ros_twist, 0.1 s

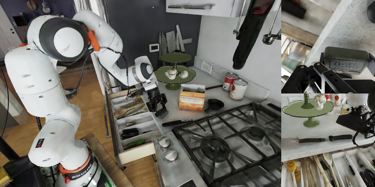R 482 -62 22, -4 -46 -89, 100 4 -7, 72. Camera 28 -482 592, 50 66 -56, 75 -65 -10

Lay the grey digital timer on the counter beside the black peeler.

twist: {linear: {x: -0.001, y: 0.002, z: 0.003}, angular: {x: 0.00, y: 0.00, z: 0.00}}
gripper: {position: 0.032}
